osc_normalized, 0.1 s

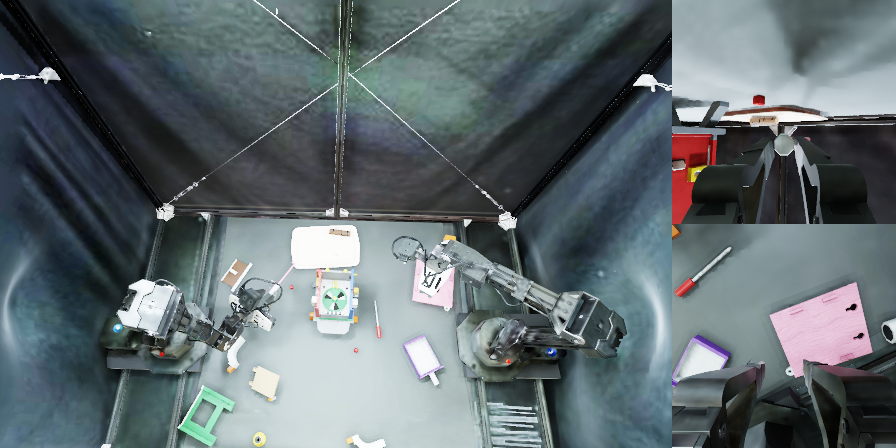R 145 -271 171, 0 -1 -100, 86 -51 0, 31. L 138 194 55, 76 -50 -41, 55 84 -2, 15. Camera -212 12 1254, 44 -1 -90, 2 -100 2

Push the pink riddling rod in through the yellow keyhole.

[0.000, 0.000, 0.000, 0.000, 0.000, 0.000, 0.03, 0.011, -0.006, 0.024, -0.009, 0.002, -0.124, 1.00]
